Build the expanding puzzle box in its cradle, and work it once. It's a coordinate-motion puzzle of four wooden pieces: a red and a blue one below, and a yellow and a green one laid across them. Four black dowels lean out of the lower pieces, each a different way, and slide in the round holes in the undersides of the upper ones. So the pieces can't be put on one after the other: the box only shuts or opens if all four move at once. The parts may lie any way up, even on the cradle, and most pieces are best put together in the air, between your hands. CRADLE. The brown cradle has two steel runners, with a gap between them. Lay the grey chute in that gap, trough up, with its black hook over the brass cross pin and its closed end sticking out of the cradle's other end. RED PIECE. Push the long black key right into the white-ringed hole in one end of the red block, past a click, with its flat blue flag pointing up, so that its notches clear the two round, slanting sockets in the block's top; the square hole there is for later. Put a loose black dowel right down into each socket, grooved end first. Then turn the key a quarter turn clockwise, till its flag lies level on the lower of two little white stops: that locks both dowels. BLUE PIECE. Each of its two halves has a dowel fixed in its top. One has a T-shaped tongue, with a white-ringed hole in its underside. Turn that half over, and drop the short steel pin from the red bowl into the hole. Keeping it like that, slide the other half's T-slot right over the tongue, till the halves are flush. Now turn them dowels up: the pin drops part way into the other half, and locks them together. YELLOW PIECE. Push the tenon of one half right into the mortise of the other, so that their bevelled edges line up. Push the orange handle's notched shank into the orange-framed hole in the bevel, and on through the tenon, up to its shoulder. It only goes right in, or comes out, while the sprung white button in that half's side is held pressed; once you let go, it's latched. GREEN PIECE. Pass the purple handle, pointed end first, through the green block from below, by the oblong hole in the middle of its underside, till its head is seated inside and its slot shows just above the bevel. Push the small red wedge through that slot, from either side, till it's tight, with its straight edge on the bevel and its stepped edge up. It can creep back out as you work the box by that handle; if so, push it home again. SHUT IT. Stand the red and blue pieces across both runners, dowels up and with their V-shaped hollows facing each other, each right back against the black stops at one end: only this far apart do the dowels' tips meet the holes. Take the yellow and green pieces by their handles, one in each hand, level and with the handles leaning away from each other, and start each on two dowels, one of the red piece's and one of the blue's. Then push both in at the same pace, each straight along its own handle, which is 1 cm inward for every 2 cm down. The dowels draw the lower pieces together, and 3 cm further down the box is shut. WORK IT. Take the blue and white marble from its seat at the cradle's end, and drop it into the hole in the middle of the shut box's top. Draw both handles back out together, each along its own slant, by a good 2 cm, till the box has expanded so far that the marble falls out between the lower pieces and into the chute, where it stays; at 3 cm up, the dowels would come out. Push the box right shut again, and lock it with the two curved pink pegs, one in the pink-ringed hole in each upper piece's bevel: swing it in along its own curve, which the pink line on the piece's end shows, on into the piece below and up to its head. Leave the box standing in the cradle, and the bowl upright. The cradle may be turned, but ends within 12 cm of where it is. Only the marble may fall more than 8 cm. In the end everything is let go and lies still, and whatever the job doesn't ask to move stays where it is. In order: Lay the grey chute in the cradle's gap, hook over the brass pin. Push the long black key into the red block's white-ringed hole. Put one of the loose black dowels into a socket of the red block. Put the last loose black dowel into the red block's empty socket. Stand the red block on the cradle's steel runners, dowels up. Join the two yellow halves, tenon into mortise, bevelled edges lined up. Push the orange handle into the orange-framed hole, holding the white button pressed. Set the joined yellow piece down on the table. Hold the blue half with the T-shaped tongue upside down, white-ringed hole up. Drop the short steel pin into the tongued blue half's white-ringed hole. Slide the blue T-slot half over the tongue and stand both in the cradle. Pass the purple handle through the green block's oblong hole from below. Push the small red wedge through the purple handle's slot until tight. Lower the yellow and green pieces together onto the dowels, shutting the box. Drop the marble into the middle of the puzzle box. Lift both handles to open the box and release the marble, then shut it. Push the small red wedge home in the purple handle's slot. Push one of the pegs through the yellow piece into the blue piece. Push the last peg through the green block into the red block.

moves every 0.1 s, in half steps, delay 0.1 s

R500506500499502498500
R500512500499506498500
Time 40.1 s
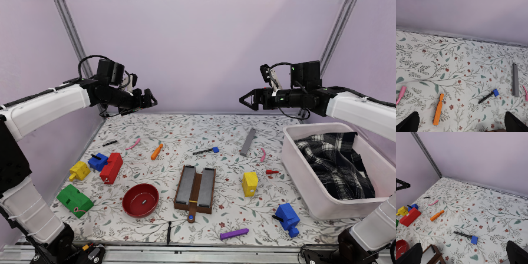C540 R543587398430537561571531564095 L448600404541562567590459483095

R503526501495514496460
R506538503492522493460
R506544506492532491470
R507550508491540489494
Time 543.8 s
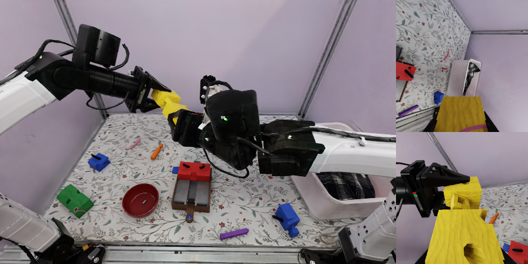C540 R488566341438518577573549547060 L477567363574549547543413523044

L502504492
L502500495
hold
hold
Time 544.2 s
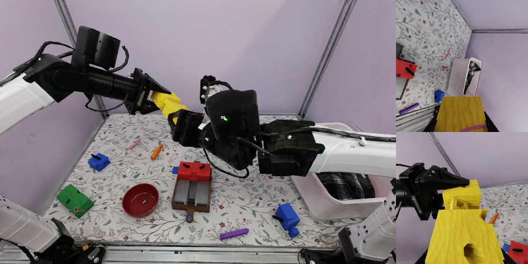C540 R488566341438518577573549547060 L477567361574549546543413524044

hold
hold
hold
hold
L502500499
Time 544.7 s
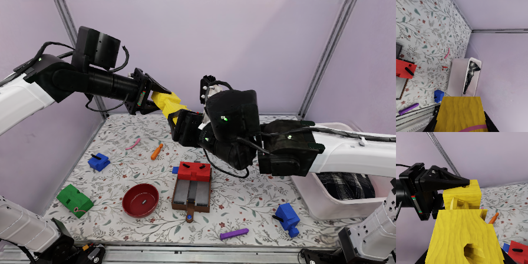C540 R488566341438518577573549547060 L477567361574549546543413524044

L501500497
L500500496
L500500496
L502500495
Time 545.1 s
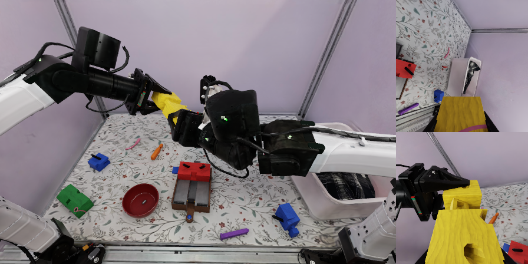C540 R488566341438518577573549547060 L478567361574549546543413523044

L502500495
L504502495
L504502495
L506502494
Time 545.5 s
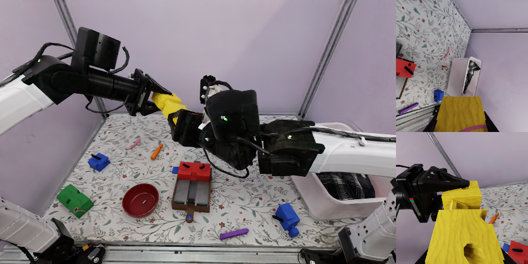C540 R488566341438518577573549547060 L478567360574549546543413523044

L504502495
L503502496
L501500497
hold
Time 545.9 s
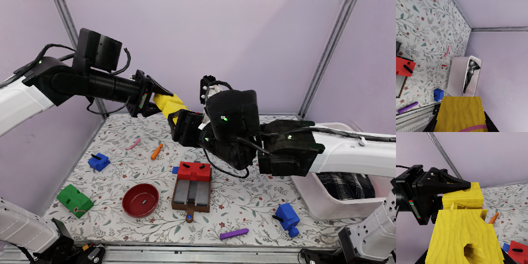C540 R488566341438518577573549547060 L479568359574548546543413523044

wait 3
R501500502 L503500494497502499490
R501500506 L506502490
R502500508500502500490 L509502483496504497490
R502500508 L510502481495504498490
R503500510500504500490 L509502479494506497490
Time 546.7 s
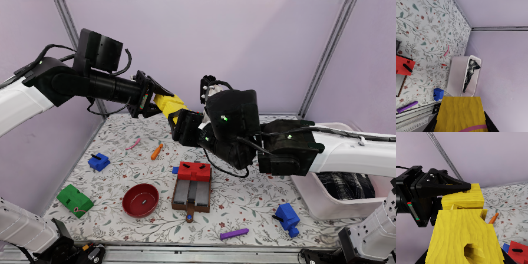C540 R488566341438518577573549547060 L480568358575549546542413524044

R502500512 L509502479494506497490
R502502512 L507502480494506497490
R502500512 L510500476498508497490
R504500511 L515500473500512496490
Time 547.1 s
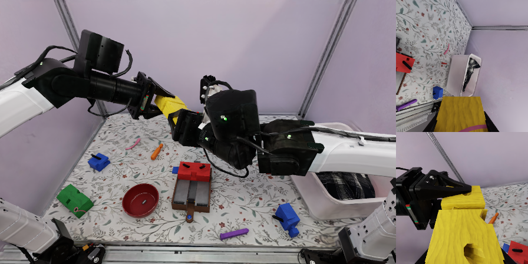C540 R488566341438518577573549547060 L480568357575549545542413525044

R504500511 L515498473500512496490
R504498511 L519496469501514497490
R502496512 L522494465503514498490
R502496512 L522494465503514498490
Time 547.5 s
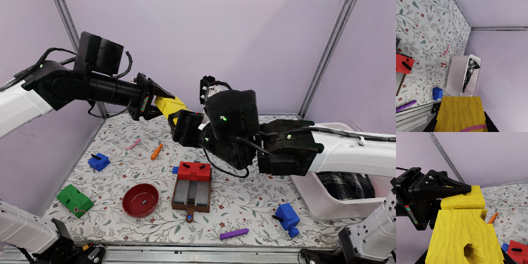C540 R488567341438519577574548547060 L480569357575548546541412524044

R503496514 L522494462501514497490
R503496514502506503490 L516494471500510500490
R504496516502506503490 L517496465497512499490
R505496520502508503490 L519496460493514499490
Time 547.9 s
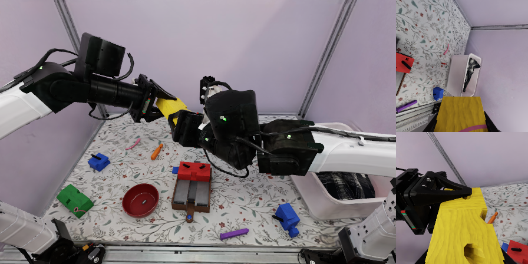C540 R488567341439519577574548547060 L481569355574548547542412523044

R505496522502508503490 L522496453490518499490
R505496522502508503490 L522496453490518499490
R505496525502510503490 L525496447487522498490
R507496528502510503490 L527498441482526496490
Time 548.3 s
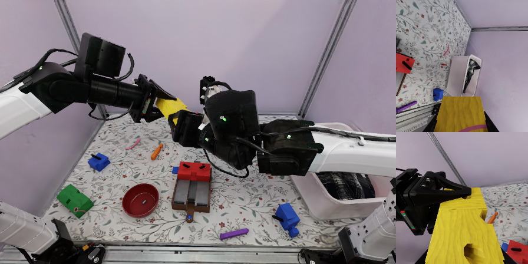C540 R488567341439519577574548547060 L481569355573548548542412523044

R508496530503510505490 L529498438482530496490
R500500500500500500490 L500500500500500500490
L500500500
hold
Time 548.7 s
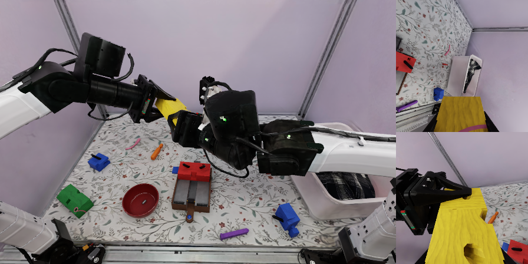C540 R488567341438519576573548548060 L481569355573549547543413525044

hold
L503500498500502500514
L503500498500502500514
L503500498500502500514
hold
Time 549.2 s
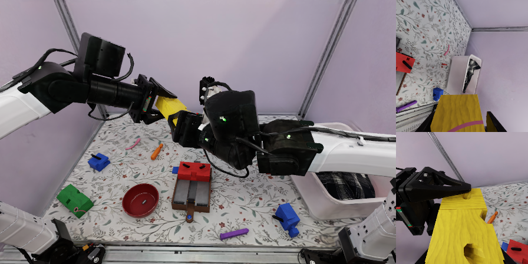C540 R488567341438520576574548547060 L481568355574548548542412524056

R500496500 L499506498
R499494498 L499506498
R499494498 L499506498
R500494500 L499506498
R500494500 L500506500
R499494498 L499506498
R499494498 L499506498
R499494498 L499506498
R499494498 L499506498
R499494498 L499506498
R500494500 L500506500
R500494500 L500506500
R499494498 L500506500
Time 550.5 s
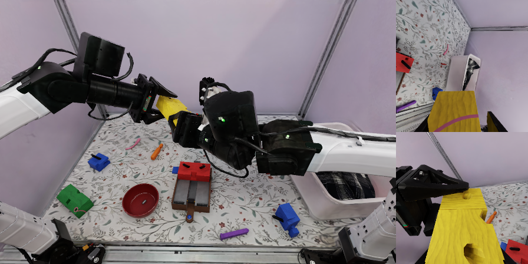C540 R488568342439520577574547547060 L481568355574548548542412523057

R499494498 L498506501
R499494498 L498506501
R500494500 L498506501
R499494498 L498506501
R499494498 L498506501
R499494498 L498506501
R499494498 L498506501
R499494498
R499494498
R500494500
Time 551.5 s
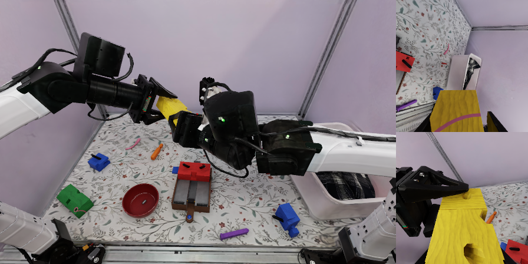C540 R489568342439520577575547547060 L481569354574548547542413524057

R500494500
R500494500
R499494498
R499494498
R499494498
R500494500 L496498497
R500494500 L493496495
R500494500 L481486486
R500494500 L469476481
R500494500 L454454471
R500494500 L445432467
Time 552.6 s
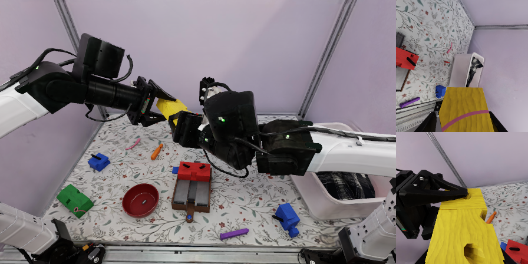C540 R489568342439520577575547547060 L480570353573551545544414526057

R500494500 L443422472506500499500
R500494500 L446430477508504502500
R500494500 L452470497508508514500
R499496498 L460506511508510523500
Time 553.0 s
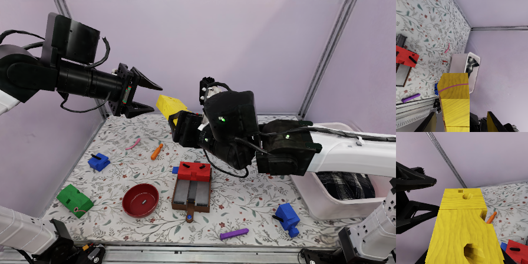C540 R488568342439520577574548547060 L473560350574549547543413524057

R499496498 L468546525509514532500
L475570533511516535500
L478576535511516533500
L478588535511518533482
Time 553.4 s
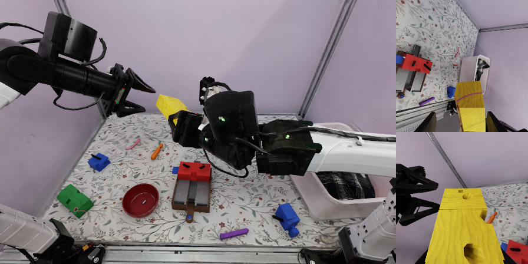C540 R488568342439520577574548547060 L467563353569555546553418519057

L479588537511518533482
L480584541515518531488
L488556536514514522500
L489556538517514522500
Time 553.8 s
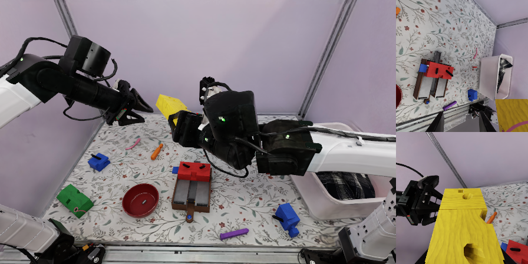C540 R488568342439520577574548547060 L462579357561567542569429513040

L488558544517514522500
L482574549517514527500
L484560545515510523500
L483562548516510525500
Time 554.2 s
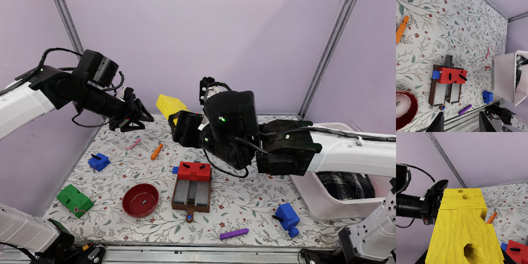C540 R488568342439520577574548547060 L460589361557572540577437505040

L482562549519512526500
L475576553518512529500
L478562547515508523500
L479562548516510525500
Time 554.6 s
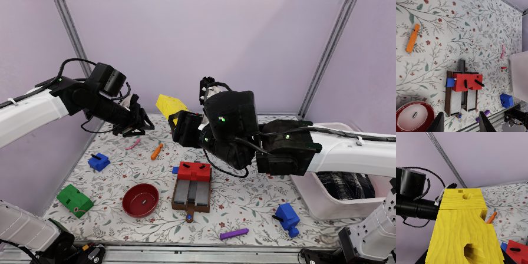C540 R488568342439520577574548547060 L458600366550577540584446497040

L480560550519510526500
L476574555519512530500
L478562547515508523500
L476564548516508525500
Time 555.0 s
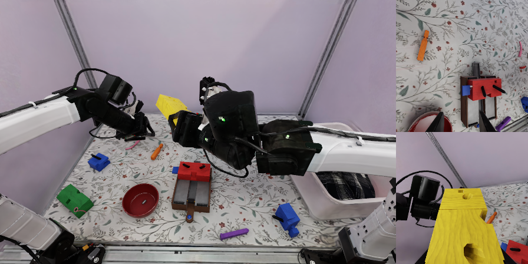C540 R488568342439520577574548547060 L455610370544580540589457489040

L475562550519508526500
L473574554519510530500
L476562548516508525500
L475562550516508525500
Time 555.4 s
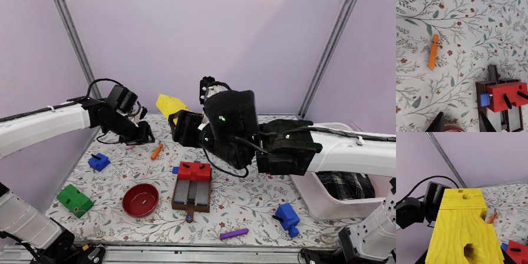C540 R488567342439519577574548547060 L453619374538583542593466483040

L474562551516508525500
L472572557518510529500
L475560546514506524500
L479558544514506522500
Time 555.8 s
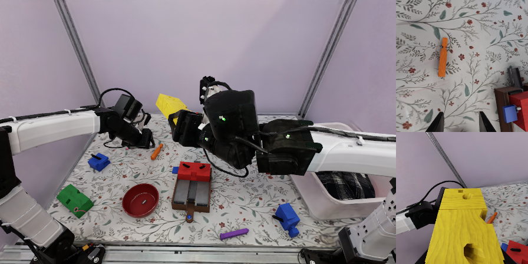C540 R488567342439519577574548547060 L450631380529585543595480476040

L481546545515506519500
L481550545515504519500
L481550540512502518500
L484542537511502515500
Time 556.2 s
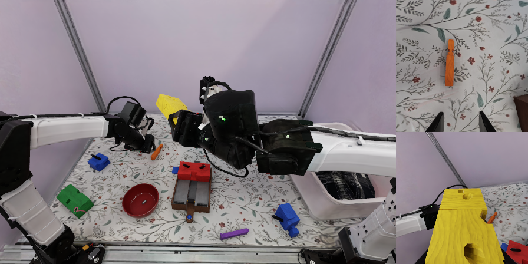C540 R488567342439519577574548547060 L448639384524586546595489471040

L486530533510500510500
L487524530509500509500
L487522526507498508500
L487522521507498508500
